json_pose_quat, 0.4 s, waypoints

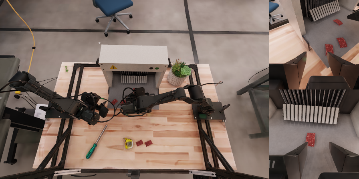R 83 -24 119, 76 7 -64, 9 -100 0, 42. L 26 204 137, 62 -46 -64, -60 -80 0, 42. Camera -257 7 932, 41 0 -91, 1 -100 1
{"right": {"position": [0.083, -0.024, 0.119], "rotation": [0.021, -0.906, -0.039, -0.421], "gripper": 0.042}, "left": {"position": [0.026, 0.204, 0.137], "rotation": [0.132, 0.860, -0.284, 0.402], "gripper": 0.042}}

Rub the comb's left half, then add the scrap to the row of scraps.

{"right": {"position": [0.104, -0.001, 0.113], "rotation": [0.005, -0.907, -0.002, -0.421]}, "left": {"rotation": [0.133, 0.860, -0.284, 0.403], "gripper": 0.043}}
